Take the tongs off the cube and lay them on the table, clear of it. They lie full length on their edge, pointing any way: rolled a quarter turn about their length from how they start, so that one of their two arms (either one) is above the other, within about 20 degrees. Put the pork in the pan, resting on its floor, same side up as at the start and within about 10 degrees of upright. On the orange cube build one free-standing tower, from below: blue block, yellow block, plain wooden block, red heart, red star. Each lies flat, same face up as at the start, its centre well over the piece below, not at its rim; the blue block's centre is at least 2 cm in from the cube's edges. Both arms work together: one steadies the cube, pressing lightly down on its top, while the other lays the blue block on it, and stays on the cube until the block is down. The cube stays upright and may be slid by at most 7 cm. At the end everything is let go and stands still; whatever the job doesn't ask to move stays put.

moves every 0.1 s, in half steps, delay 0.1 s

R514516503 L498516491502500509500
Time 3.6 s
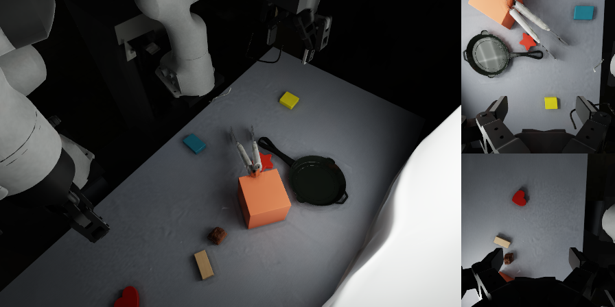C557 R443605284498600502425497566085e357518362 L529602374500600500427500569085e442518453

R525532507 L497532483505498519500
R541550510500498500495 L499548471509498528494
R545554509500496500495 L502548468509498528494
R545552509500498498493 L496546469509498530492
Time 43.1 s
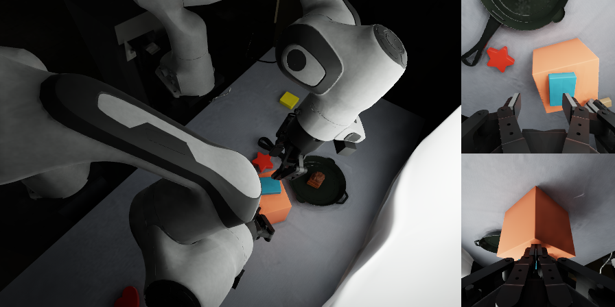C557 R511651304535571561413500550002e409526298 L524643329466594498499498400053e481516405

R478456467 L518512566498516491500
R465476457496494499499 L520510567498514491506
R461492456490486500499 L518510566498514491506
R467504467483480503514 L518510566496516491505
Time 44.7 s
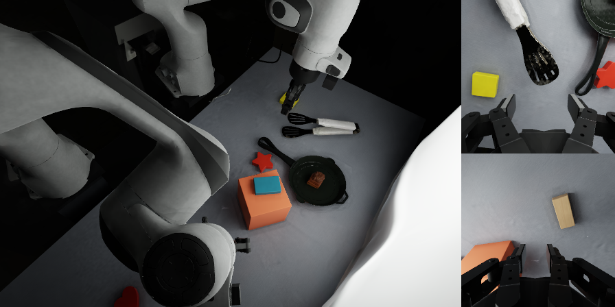C557 R491657285507595530401509494030e407520307 L540652384489599502453496412066e478511435

R472520485477476502505 L518516565498516491500
R473520483477478502508 L518522565495514493500
R473520483477480502505 L516526558497514493500
R482510488486488501500 L510518534499508496500
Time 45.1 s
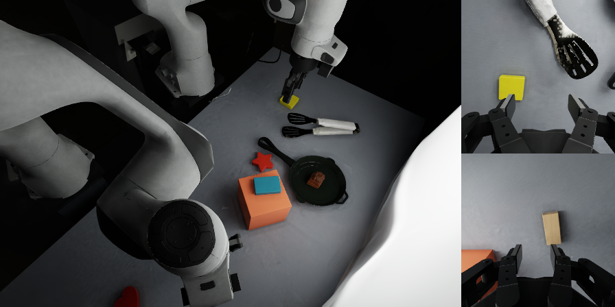C557 R487661282502599515403506475040e408520309 L544656397494600501444497417067e477511439

R485506491487492502500 L509518526499506496500
R486506489489490502500 L510520524499508496500
R485508491487490502500 L508524532499508496500
R489508494492492500500 L505520525499506496500
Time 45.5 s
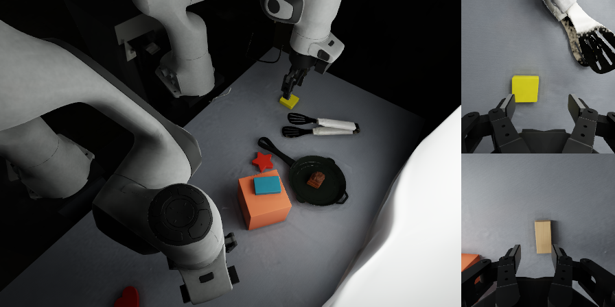C557 R484664280501600506406503467041e408520310 L546660404497600500439498421067e479511438

R491504492494494501506 L505512515
R491500494496498501506 L505512515498504498500
R494500497496498501500 L504512513
R494500499 L502512511
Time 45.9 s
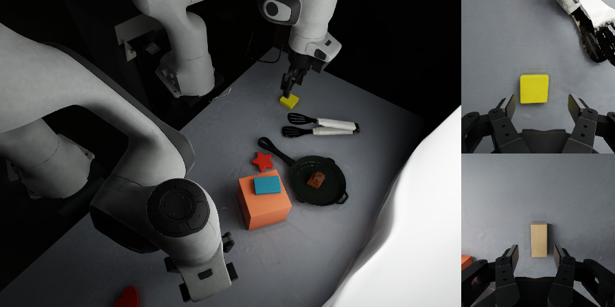C557 R483665279500600503407501463047e408520310 L547662407499600500437499422067e481512436

R494500497496498499500 L502510509500502500500
R493500495496498499500 L502510509500504498500
R493500497 L503508507
R494498499 L502504502
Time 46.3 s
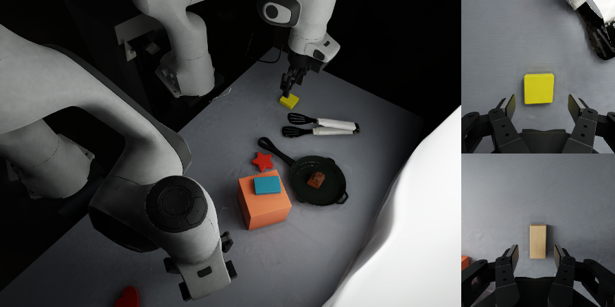C557 R482665279500600501408501461047e409520310 L548664409500600500435500424067e483512434

R496496497
R496498497
R496498499
hold
hold
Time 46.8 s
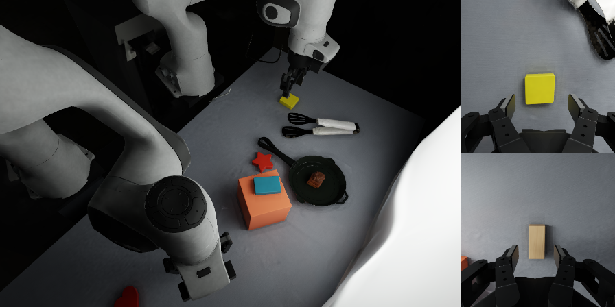C557 R482665279500600501408501461047e409520310 L548664410500600500435500424067e483512433

hold
hold
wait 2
L500518502
L500536502500502500500
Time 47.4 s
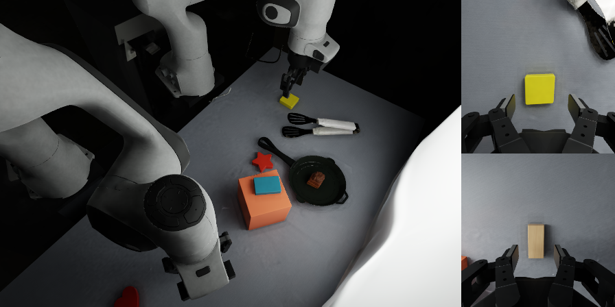C557 R482665279500600500408500461047e408520311 L548665410500600499435499424067e484512431

L500550502
L500550498
L503538496e533524421
L502532500e532522447
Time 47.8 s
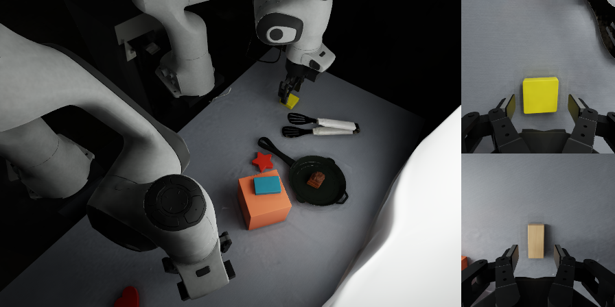C557 R482665279500600500408500461047e408520311 L548673410500600500435500424067e491515416

L500518500498502500460
L501504496498502500460
L500498498498500500460
L498500498500500500460
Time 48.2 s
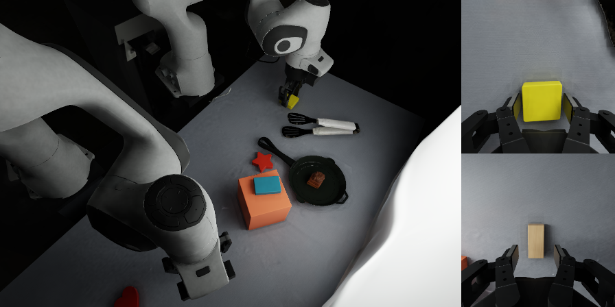C557 R482665279500600500408500461047e408520311 L548676410500600500434500425050e494518409

L496500497500500502460
L498500498500500502460
L498478498500500500460
L499456496
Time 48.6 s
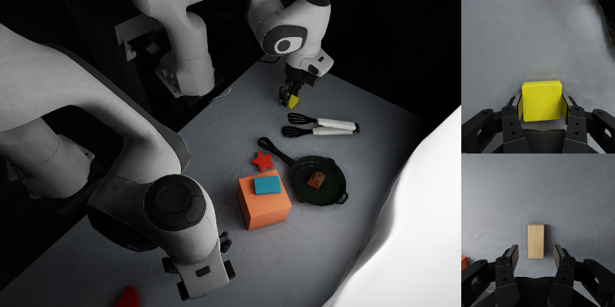C557 R482665279500600500408500461047e408520311 L548676410500600500434500425046e493517411

L491438482
L484438477e448476659
L484436464e446486645
L481428452e437492631
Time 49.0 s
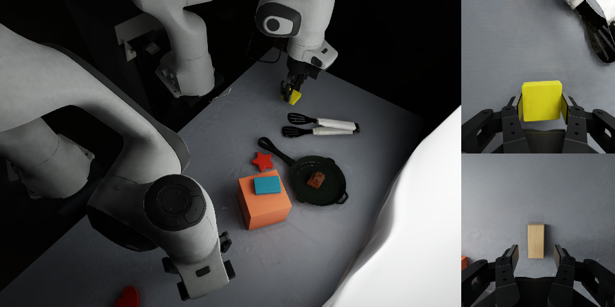C557 R482665279500600500408500461047e408520311 L548667407500600499434499425046e486513427

L481428450e437498606
L484442454
L481470450
L483472440
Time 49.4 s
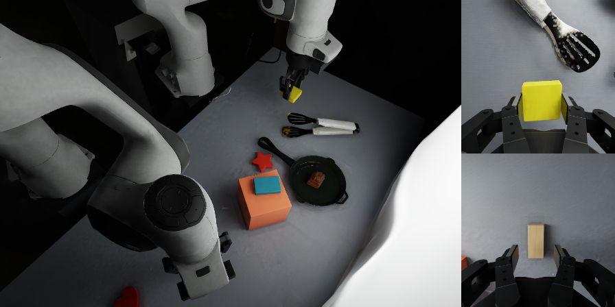C557 R482665279500600500408500461047e408520311 L544655396500600499434499425046e476512445

L481472437
L481478441
L479488437
L480490435
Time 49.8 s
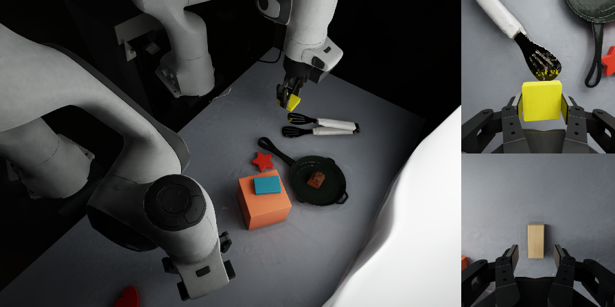C557 R482665279500600500408500461047e408520311 L540650384500600499434500425046e475512445

L484492436
L483492438
L482492435
L482492435
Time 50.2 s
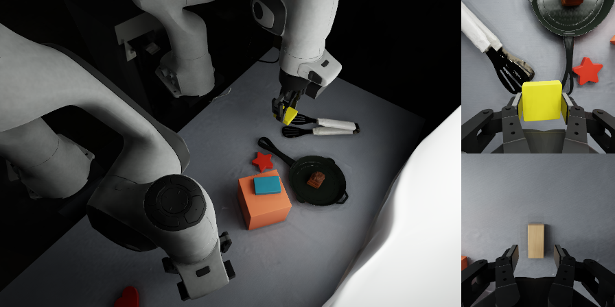C557 R482665279500600500408500461047e408520311 L536648370500600499434500425046e477511439

L482490435
L483490438
L482490435
L482492435
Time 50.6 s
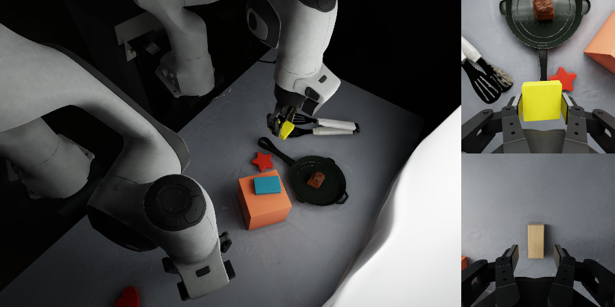C557 R482665279500600500408500461047e408520311 L531646357500600499434500425046e478511432

L482492435
L482492435
L482492435
L482492435
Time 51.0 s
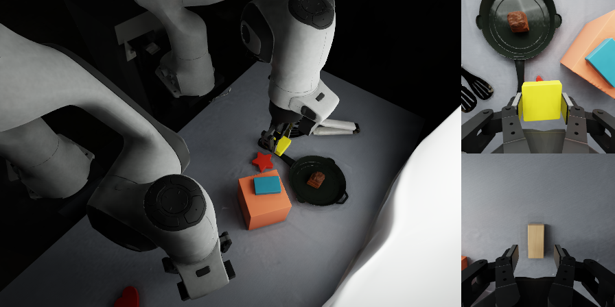C557 R482665279500600500408500461047e408520311 L527645343500600499434500425046e478511423

L482492435
L483490440
L491494464
L493496470
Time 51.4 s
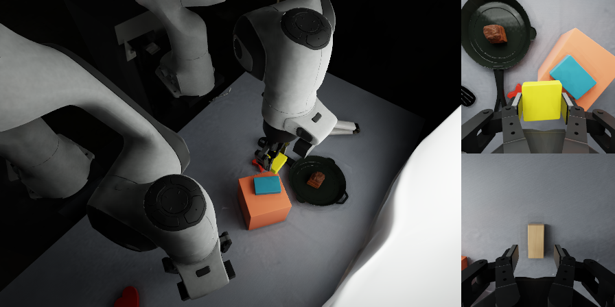C557 R482665279500600500408500461047e408520311 L523643331500600499434500425046e477512415

L493496470
L489494463
L489498470
L495498481
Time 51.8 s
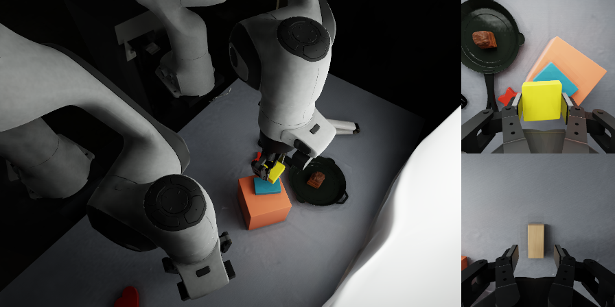C557 R482665279500600500408500461047e408520311 L521642324500600499434500425046e477513411

L499496484
L497496485
L495498485
L495500485
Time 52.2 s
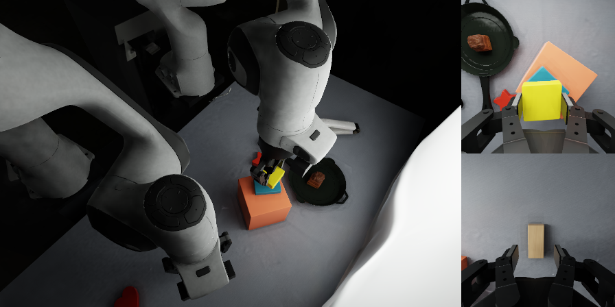C557 R482665279500600500408500461047e408520311 L521642321500600499434500425046e477513409

L497498485
L498498489
L499498496
hold
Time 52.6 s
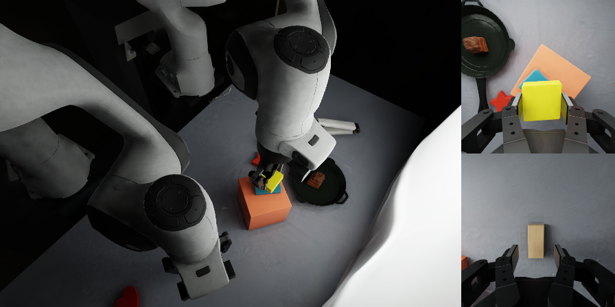C557 R482665279500600500408500461047e408520311 L520642319500600500434500425046e476514408

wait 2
R502516500 L502512500
R502534500 L502524500
R502550498 L504528501
R503550496 L502524500
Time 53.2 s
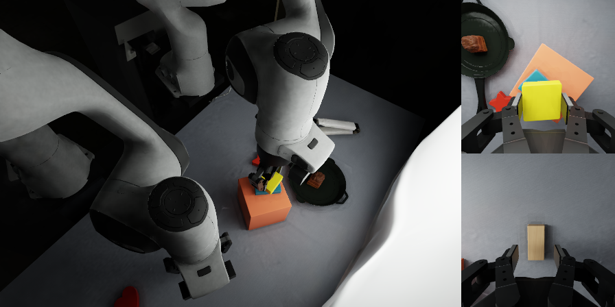C557 R482669279500600500408500461047e410521309 L520644319500600500434500425046e476514406

R503534496 L500514500
R504524499 L500512500
R502514500498500500460 L502508500498500500515
R500510498498500500460 L502504500498500500515
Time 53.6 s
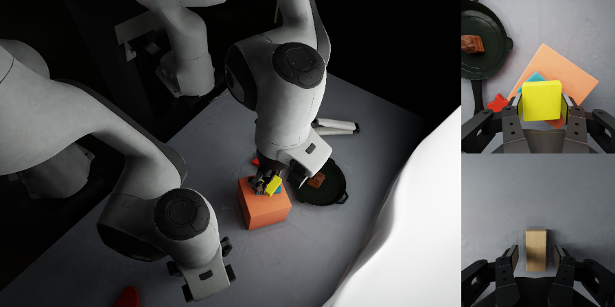C557 R482676279500600500408500461045e414525304 L520647319500600500434500425046e476515403

R500504498500500500460 L502502500500500500515
R502502500500500500466 L500502500500500502510
R500502500500500500474 L500486500
R500502500500500500474 L500472500
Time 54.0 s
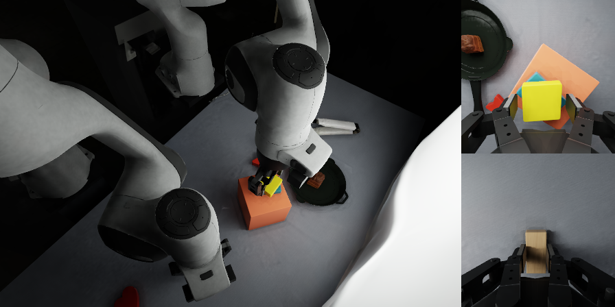C557 R482676279500600500408499461026e414525304 L520648319500600499434499425061e476515404

R500482500500500498474 L504456509
R502460502 L511454518
R510442512 L520468532
R518440526 L521482541
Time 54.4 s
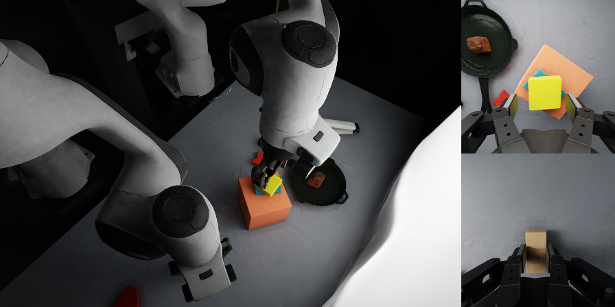C557 R483671279501600499408501461026e413523306 L522640321499600499434499425061e477513410

R529450538 L522494545500500498506
R531456539 L524494545500500498506
R532458535 L524492543500500500507
R534458537 L524492545
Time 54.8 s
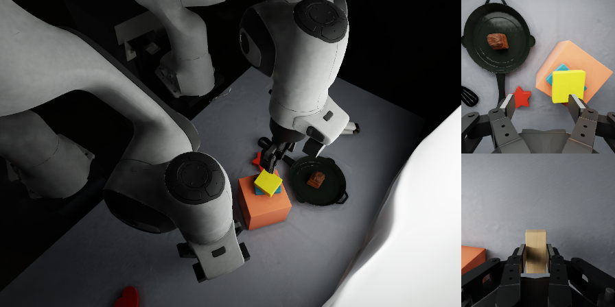C557 R489661286501600500408501461026e410519314 L527638329500600500435500424067e478512417

R533456539 L524492545
R533456539 L524492543
R531456539 L524494543500502500505
R532458537 L524494543500502500505
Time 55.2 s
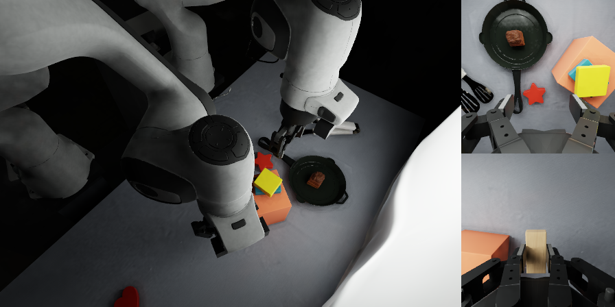C557 R496653293501600500408501461026e409517320 L532636338499600500434499424070e478511423

R533460539 L522494545500500500506
R535460539 L522492545
R535464541 L522492543
R535466539 L524492543
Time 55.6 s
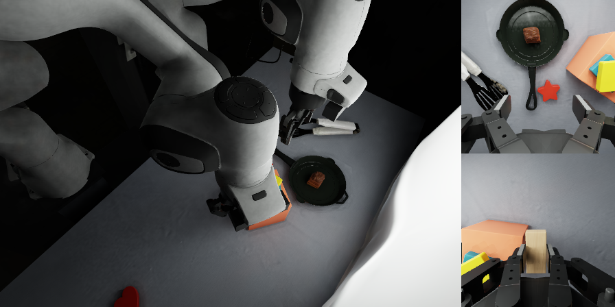C557 R504645301501600500408501461026e408516324 L537635347499600500434499425077e478511429

R539472544 L524494543500500500505
R539478544 L522494543500500500505
R525490527 L511496527
R521496518 L506498520
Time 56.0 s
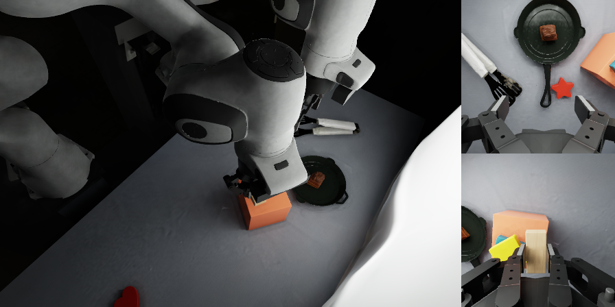C557 R511639310501600500408501461026e410516325 L542634355499600500435499424082e478511435

R521496518 L507498516
R525494527 L510498520
R518494522 L509496518
R512496512 L504498513
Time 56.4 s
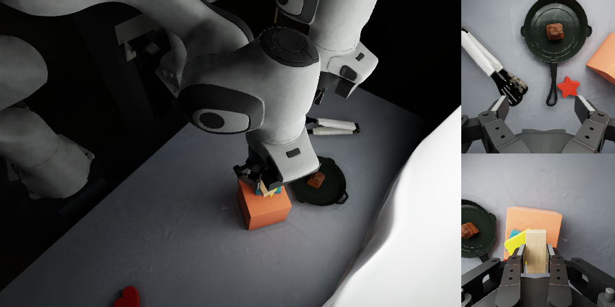C557 R516639314501600500408501461026e412517324 L544633358499600500435499424082e478511437

R512498510 L502500509
R512498512 L502500509
R510498512 L500498508
R508498510 L500498508
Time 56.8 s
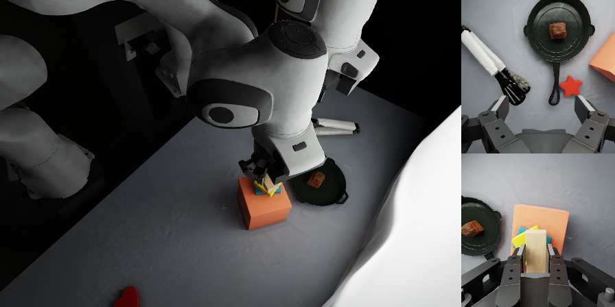C557 R518638317501600500408501461026e414518324 L545633360499600500435499424082e477511438

R510498510 L503498507
R507498507 L501500504
R504500503
hold
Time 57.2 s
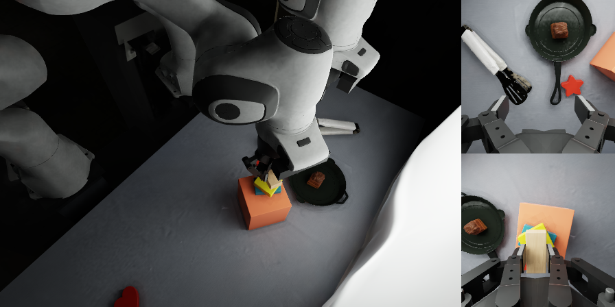C557 R520638318501600500408501461026e415518323 L545633361499600500435499424082e477511438

hold
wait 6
R498510502
R495520503
R495526505
